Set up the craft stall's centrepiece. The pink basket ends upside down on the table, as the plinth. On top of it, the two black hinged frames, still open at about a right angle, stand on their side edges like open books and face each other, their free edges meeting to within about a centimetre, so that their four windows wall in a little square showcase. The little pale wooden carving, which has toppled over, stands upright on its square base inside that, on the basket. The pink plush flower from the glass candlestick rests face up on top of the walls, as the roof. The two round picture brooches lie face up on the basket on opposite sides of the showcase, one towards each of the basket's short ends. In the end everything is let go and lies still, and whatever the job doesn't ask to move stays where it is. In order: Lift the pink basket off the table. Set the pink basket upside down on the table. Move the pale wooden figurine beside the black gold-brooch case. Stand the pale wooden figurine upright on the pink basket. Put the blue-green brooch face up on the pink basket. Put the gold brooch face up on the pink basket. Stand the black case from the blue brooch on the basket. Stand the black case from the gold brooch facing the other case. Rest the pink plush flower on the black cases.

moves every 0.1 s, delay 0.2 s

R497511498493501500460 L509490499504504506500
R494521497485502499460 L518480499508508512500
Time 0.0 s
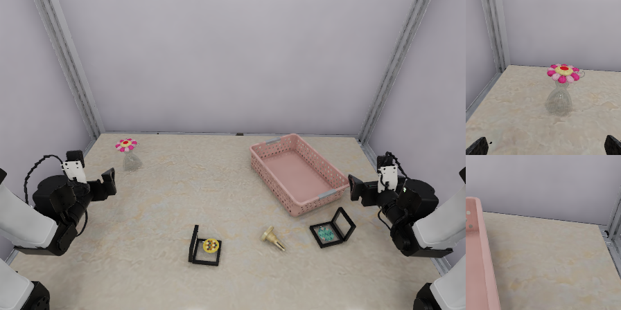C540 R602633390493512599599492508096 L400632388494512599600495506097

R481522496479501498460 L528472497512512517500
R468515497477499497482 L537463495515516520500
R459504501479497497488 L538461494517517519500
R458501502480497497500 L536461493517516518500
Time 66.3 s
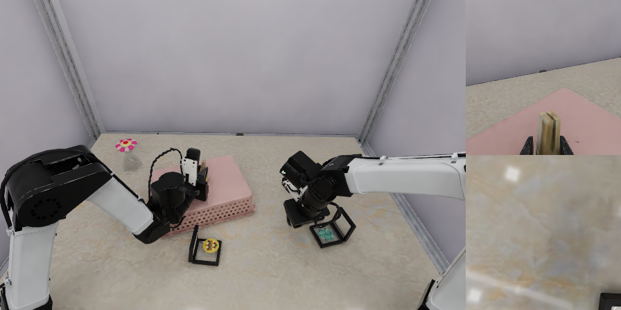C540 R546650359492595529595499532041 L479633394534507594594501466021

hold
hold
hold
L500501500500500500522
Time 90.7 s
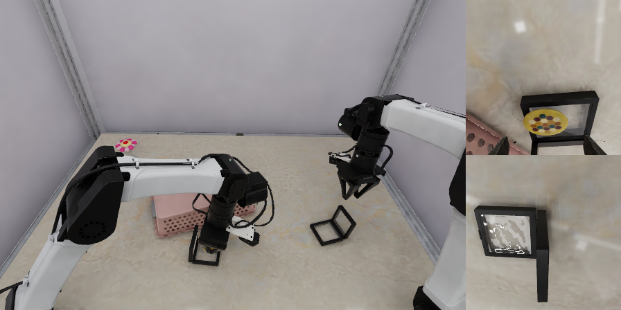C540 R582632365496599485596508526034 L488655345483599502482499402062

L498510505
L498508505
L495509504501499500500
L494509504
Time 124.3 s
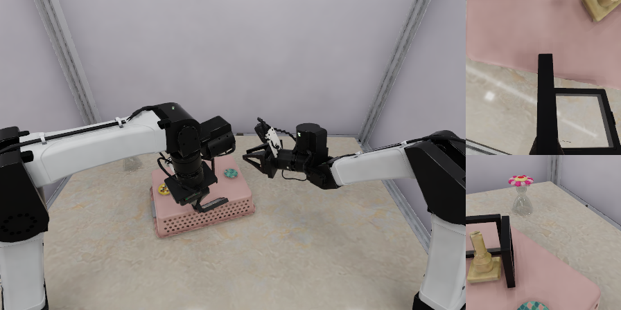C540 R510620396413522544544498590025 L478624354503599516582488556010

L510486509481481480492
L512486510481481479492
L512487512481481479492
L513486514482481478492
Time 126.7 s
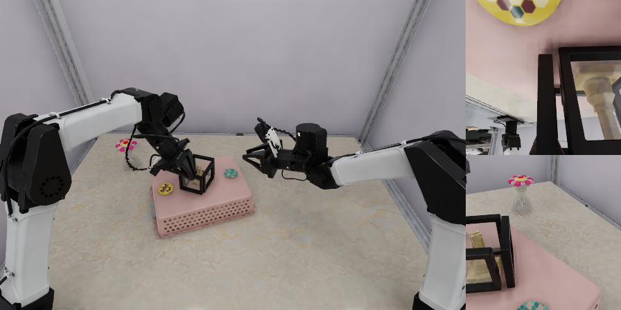C540 R510620396413522544544498590025 L474627377552584487527498596010

L507493496497500495492
L505495497498500496492
L503496498
L501498499
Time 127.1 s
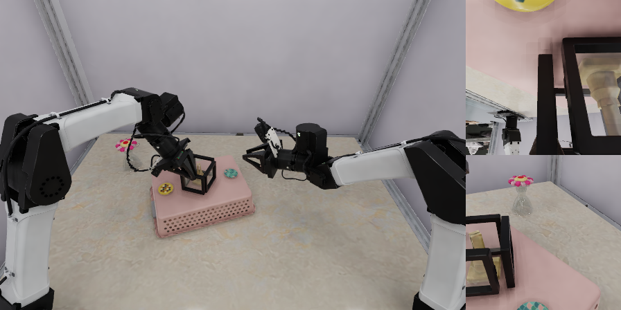C540 R510620396413522544544498590025 L475626376555582485527500596010

hold
hold
hold
hold
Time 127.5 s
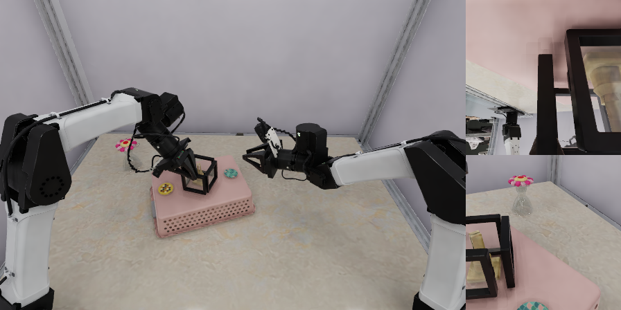C540 R510620396413522544544498590025 L476625375557581484527501596010

L498501504
L497502507500499500492
L497502508
L498504509
L500505510501500499492
L501504509
L501503508502500499492
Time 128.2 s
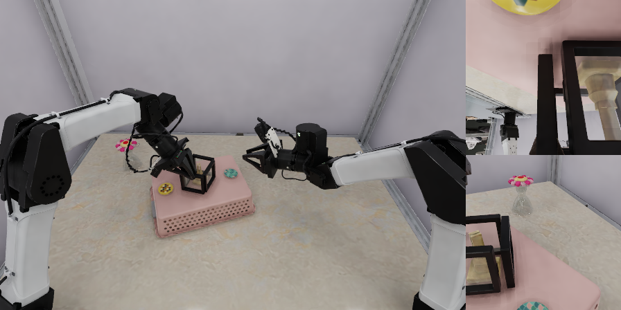C540 R510620396413522544544498590025 L475626377557581484525502597010

L501503505
L501503504
L501503502
L501502501
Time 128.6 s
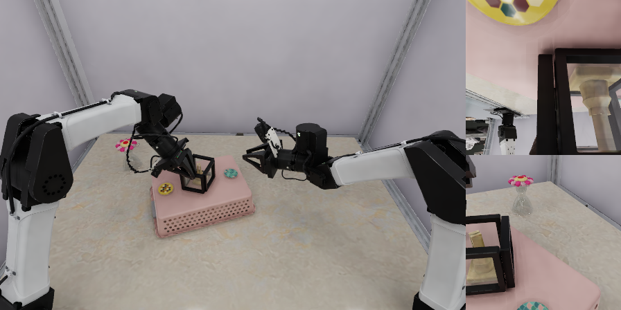C540 R510620396413522544544498590025 L475627378557580485524501597010

L500502501
L500502501
L500502501
L500502501
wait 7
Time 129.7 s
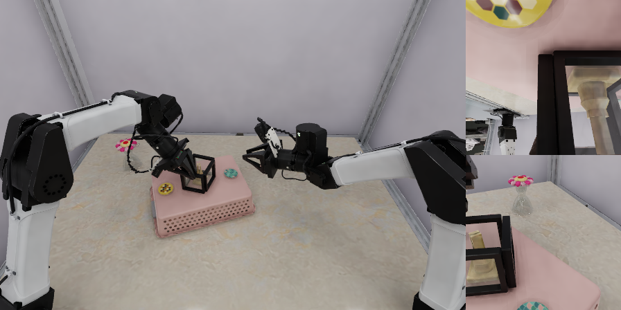C540 R510620396413522544544498590025 L475628379558580485525500597010

hold
L500500500499500500515
L500500500499500500515
L500500500499500501513
hold
L500498500
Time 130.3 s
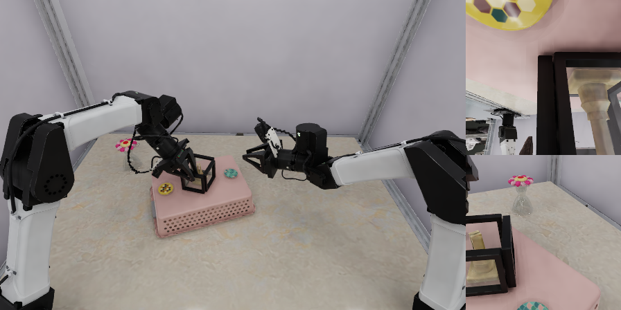C540 R510620396413522544544498590025 L475628379558580485525501597023

L500497501
L500496501
L500497501
L497494497499500501500
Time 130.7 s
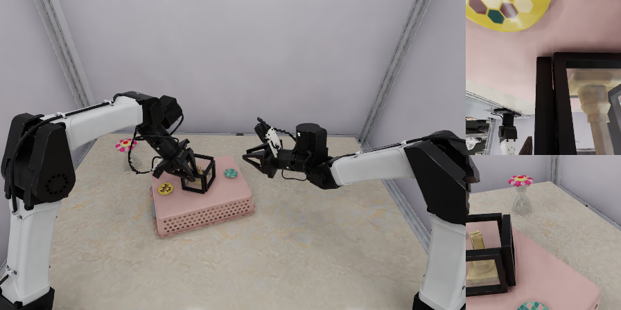C540 R510620396413522544544498590025 L475628379558580484525501597023

L495491494497500502500
L493485493497500502500
L492481494497500502500
L487477495498501502500
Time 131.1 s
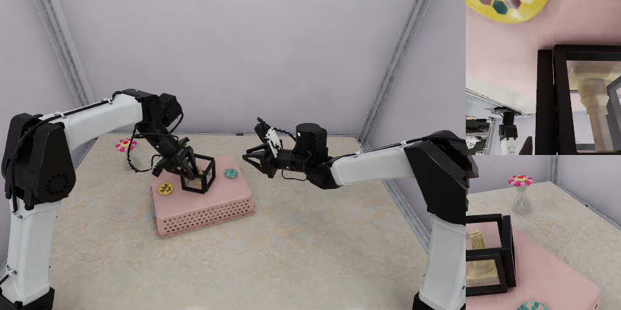C540 R510620396413522544544498590025 L475626378558580484525501597023

L483474496498502502500
L479481505505505503500
L477489514512507504500
L475500518518510506540
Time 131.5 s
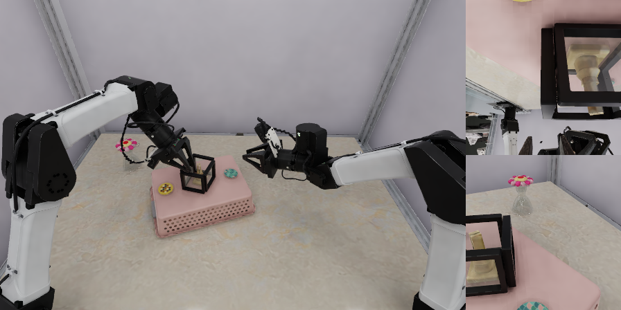C540 R510620396413522544544498590025 L472618379558580484526500597023

L473505521521511508540
L471505524524513509540
L469504525526514510533
L467502525527514511528
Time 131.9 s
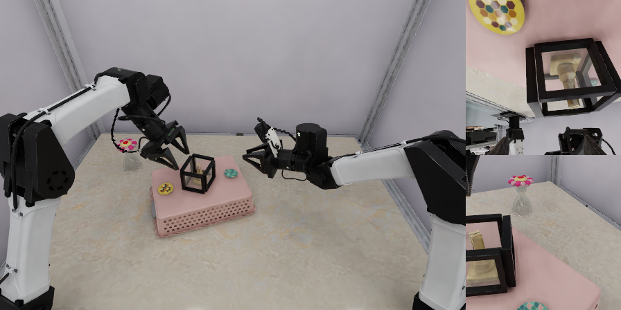C540 R510620396413522544544498590025 L466617384553584491533490594064

L466501525528515512513
L465497524528515513500
L464493525529515514500
L463493526529515515500
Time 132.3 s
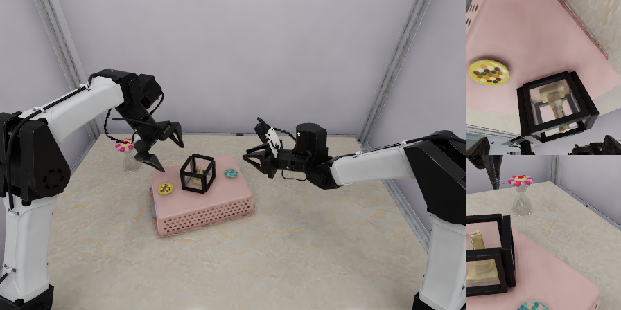C540 R510620396413522544544498590025 L457621390545589501545476586094

L462494526528516516500
L462494527527516517500
L462494528526515518500
L461494528526515520500
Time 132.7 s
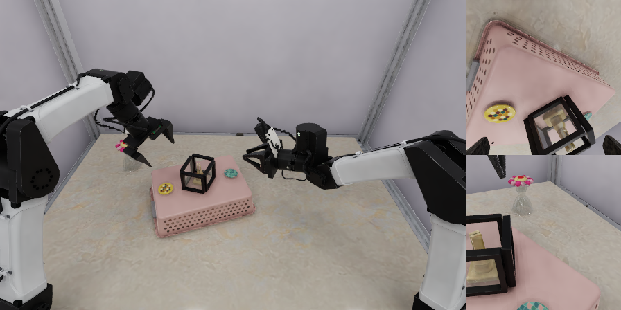C540 R510620396413522544544498590025 L448622396535592515560465572094

L461493528525515521500
L460491528525515522500
L460490529524514523500
L459490529523513524500
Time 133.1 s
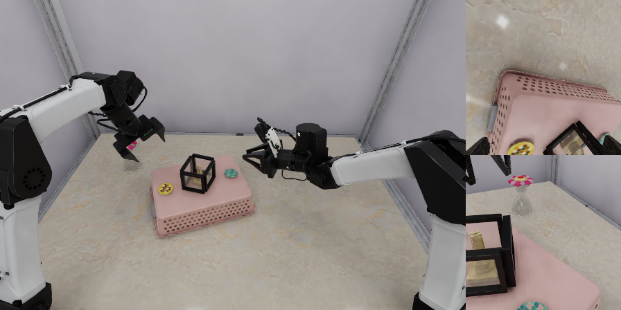C540 R510620396413522544544498590025 L438624403524593527574465557094

L458490529522513525500
L458490528520512526500
L460489526519510525500
L466487522517508521500
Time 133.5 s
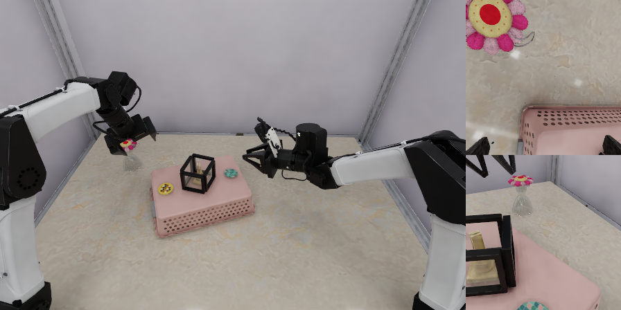C540 R510620396413522544544498590025 L428626409510592538587473541094

L470487519514507518500
L474486517513505516500
L477485515512504514500
L480488512510503513500
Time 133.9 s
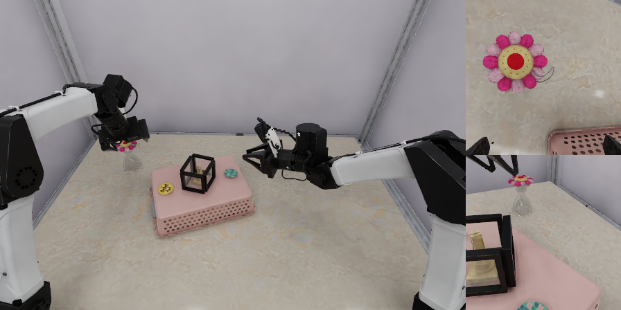C540 R510620396413522544544498590025 L419627415499589546594486531094

L482489510509502511500
L483489509509502510500
L483491508508501509500
L484492507507500508500
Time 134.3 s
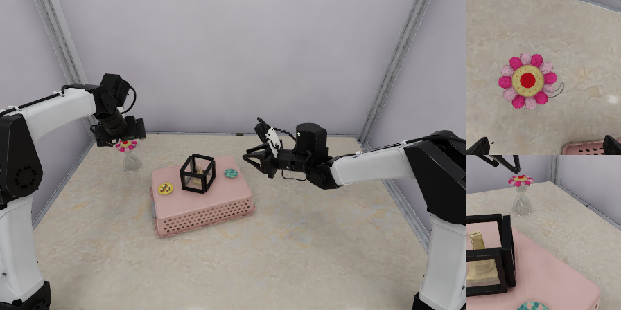C540 R510620396413522544544498590025 L415627417493586550596493526094

L486491507507500507500
L488491506506499506500
L490492504506499505500
L492492504506499504500
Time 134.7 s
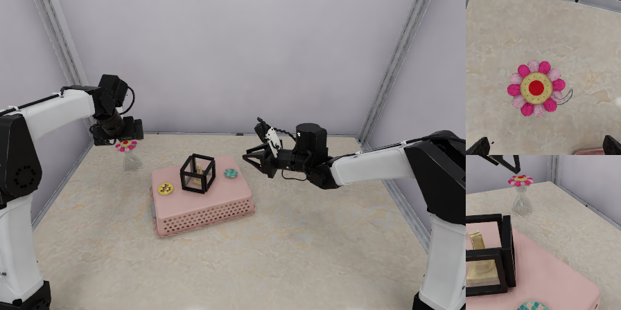C540 R510620396413522544544498590025 L413627418490585551597497524094

L492493504506499503500
L493493503505499503500
L493493503505498503500
L494491502505498503500
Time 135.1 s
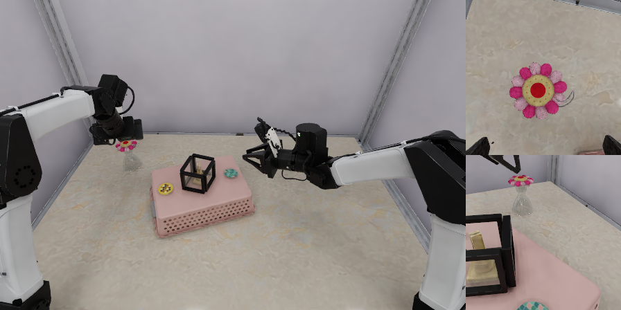C540 R510620396413522544544498590025 L412627419489585552597498524094

L496490502505499502500
L497489502504499501500
L499491502
L500496501
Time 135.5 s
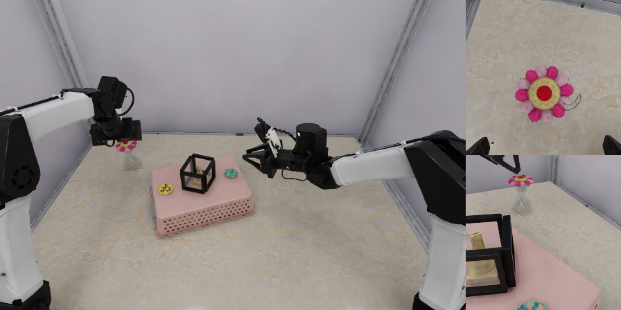C540 R510620396413522544544498590025 L411627419486583554597500525094

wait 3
L499510510501501499500
L498518518
L498519519
L498528519
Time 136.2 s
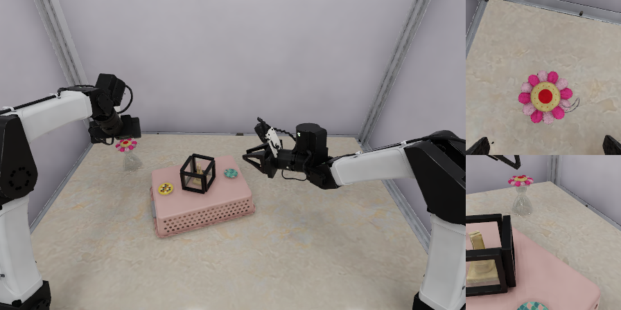C540 R510620396413522544544498590025 L410625420486581556597500526094

L500532518
L501529517
L501526516
L502524514
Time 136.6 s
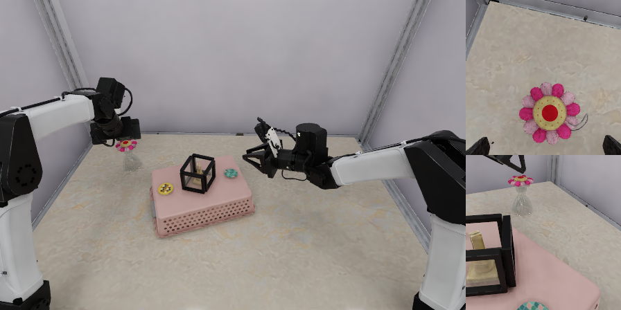C540 R510620396413522544544498590025 L408629424485581557596500526094

L503522512
L504521511498502498500
L504520509498502498500
L504521508497502498500
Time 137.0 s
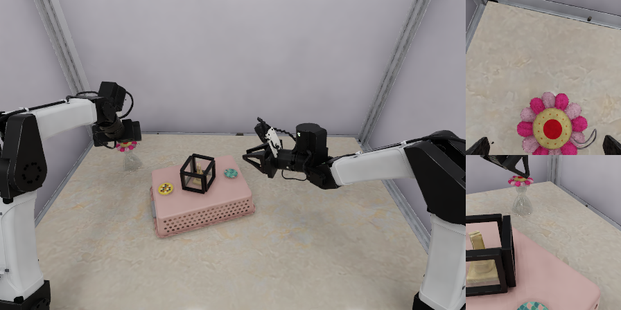C540 R510620396413522544544498590025 L407633427484580557596500527094

L503520509497502498500
L503518508498502498500
L504515508498502498500
L505511507
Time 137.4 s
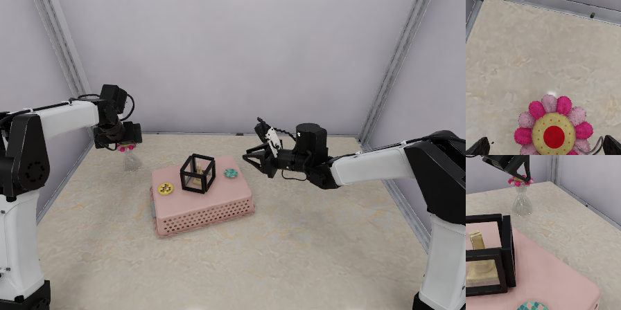C540 R510620396413522544544498590025 L407636427484581556596501527094

L506510507
L505510507
L505510507
L505509505
